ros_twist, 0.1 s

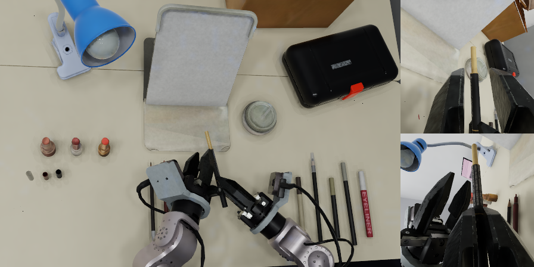R 299 -24 86, 65 76 -1, 15 -14 -98, 9. L 338 17 110, 90 -33 -30, 4 -61 79, 24. Camera 142 206 874, 29 -23 -93, -2 -97 23

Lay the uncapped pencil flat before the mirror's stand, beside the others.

right_twist: {linear: {x: 0.000, y: 0.000, z: 0.000}, angular: {x: 0.00, y: 0.00, z: 0.00}}
right_gripper: {position: 0.000}
left_twist: {linear: {x: 0.004, y: -0.034, z: -0.029}, angular: {x: -0.02, y: 0.03, z: 0.00}}
left_gripper: {position: 0.024}
